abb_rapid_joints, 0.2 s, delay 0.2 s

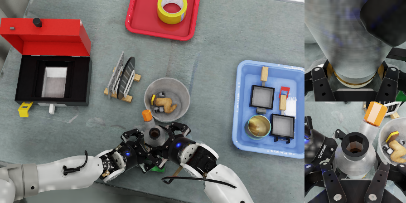R joints -19 -21 47 -102 58 -15 49, 342 -10 118, 32 64 -70, 90 -44 0, 65. L joints -26 20 -79 -81 -51 20 -9, 345 -11 15, 58 -58 -56, -71 -71 0, 69. Camera 156 -42 1052, 30 6 -95, 21 -98 0
T_ROB_R: MoveAbsJ [-18.6,-21.2,46.5,-102.5,57.6,-15.1,48.9], vmax, fine, tool0;
T_ROB_R: g_MoveTo 64.6;
T_ROB_L: MoveAbsJ [-25.6,20.2,-79.4,-81.3,-50.6,19.5,-9.0], vmax, fine, tool0;
T_ROB_L: g_MoveTo 68.8;

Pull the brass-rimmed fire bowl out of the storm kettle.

T_ROB_R: MoveAbsJ [-19.6,-21.7,45.3,-106.9,55.0,-13.5,53.8], vmax, fine, tool0;
T_ROB_R: g_MoveTo 23.8;
T_ROB_L: g_MoveTo 27.8;
